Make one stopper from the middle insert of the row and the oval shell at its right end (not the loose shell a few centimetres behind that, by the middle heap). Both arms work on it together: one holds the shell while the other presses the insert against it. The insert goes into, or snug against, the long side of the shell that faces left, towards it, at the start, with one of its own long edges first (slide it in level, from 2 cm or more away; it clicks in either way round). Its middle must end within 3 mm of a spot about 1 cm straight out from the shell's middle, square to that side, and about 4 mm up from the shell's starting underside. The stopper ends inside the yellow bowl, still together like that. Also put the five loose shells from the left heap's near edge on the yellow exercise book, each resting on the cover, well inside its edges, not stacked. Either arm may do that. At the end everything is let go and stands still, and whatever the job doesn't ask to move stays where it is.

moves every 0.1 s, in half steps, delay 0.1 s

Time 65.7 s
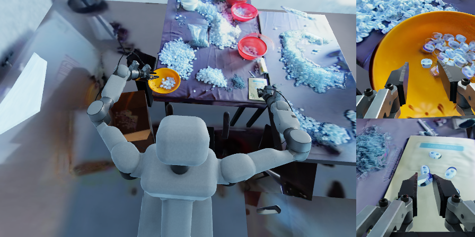C562 R651784467493552585600501507021e636704323 L461778491566562542554500416035e396719369

hold
hold
R502524499
R500546500
R499546498
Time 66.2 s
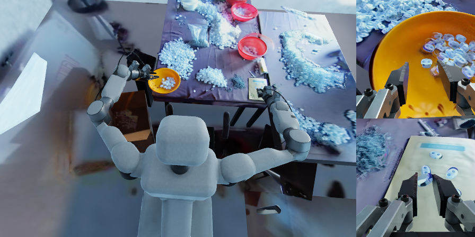C562 R651786468493551586600501508021e636704323 L461778491566562542554500416035e396719369

R501530497
R504512498499502498514
R501506497498500501514
R499502498498500501511
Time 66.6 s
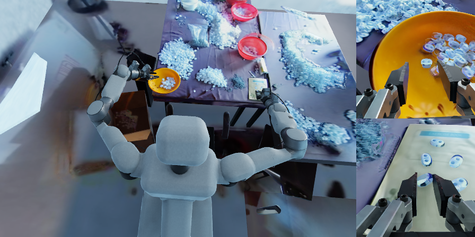C562 R651791467493552585600501507026e635706325 L461778491566562542554500416035e396719369

hold
hold
hold
hold
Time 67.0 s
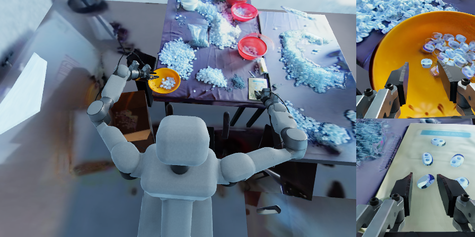C562 R651791467493552585600501507033e635706324 L461778491566562542554500416035e396719369

R502466478
R503430455
R506412437
R495418431
R490452461
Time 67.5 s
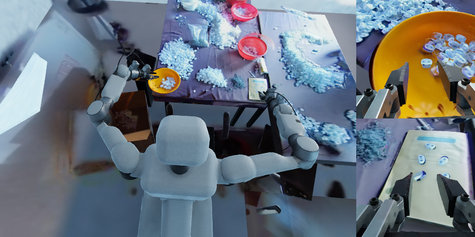C562 R653779456494554584600500506033e639701312 L461778491566562542554500416035e396719369

R491480493
R490498502
R496498502
hold
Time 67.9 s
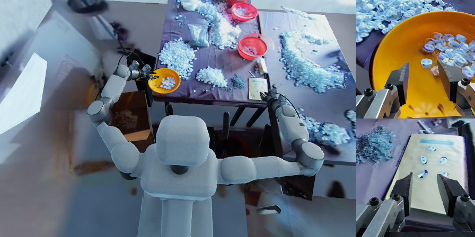C562 R652775453494553585600501507033e640700305 L461778491566562542554500416035e396719369

hold
hold
hold
hold
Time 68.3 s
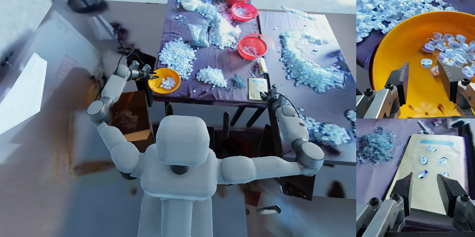C562 R652775453494553585600501507033e640700305 L461778491566562542554500416035e396719369

hold
hold
hold
hold
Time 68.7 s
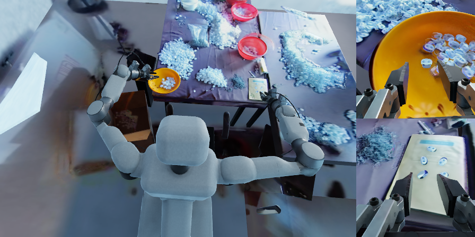C562 R651775453493553585600501507033e640700305 L461778491566562542554500416035e396719369

hold
hold
hold
hold
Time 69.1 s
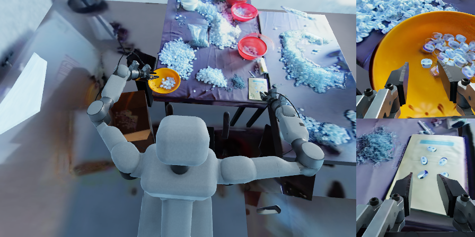C562 R651775453493553585600501507033e640700305 L461778491566562542554500416035e396719369

done
